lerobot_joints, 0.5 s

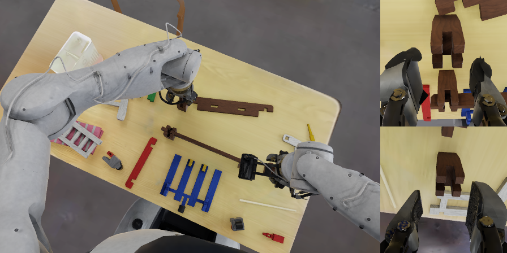R joints 17 -49 -36 -108 -26 -28 53, 361 -165 107, 4 6 -100, 98 21 5, 47. L joints 14 -59 -5 -73 1 39 -72, 465 181 89, -2 -3 -100, 1 -100 3, 46. Camera 204 42 920, 22 9 -97, 39 -92 0
{"right_j1.pos": 16.7, "right_j2.pos": -48.7, "right_j3.pos": -35.6, "right_j4.pos": -108.0, "right_j5.pos": -26.2, "right_j6.pos": -28.2, "right_j7.pos": 52.8, "right_grip.pos": 39, "left_j1.pos": 14.2, "left_j2.pos": -58.8, "left_j3.pos": -5.1, "left_j4.pos": -72.8, "left_j5.pos": 1.3, "left_j6.pos": 39.4, "left_j7.pos": -72.0, "left_grip.pos": 38}

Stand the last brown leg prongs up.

{"right_j1.pos": 14.3, "right_j2.pos": -52.2, "right_j3.pos": -36.0, "right_j4.pos": -101.9, "right_j5.pos": -20.9, "right_j6.pos": -25.7, "right_j7.pos": 55.8, "right_grip.pos": 38, "left_j1.pos": 14.2, "left_j2.pos": -58.8, "left_j3.pos": -5.1, "left_j4.pos": -72.8, "left_j5.pos": 1.3, "left_j6.pos": 39.4, "left_j7.pos": -72.0, "left_grip.pos": 39}
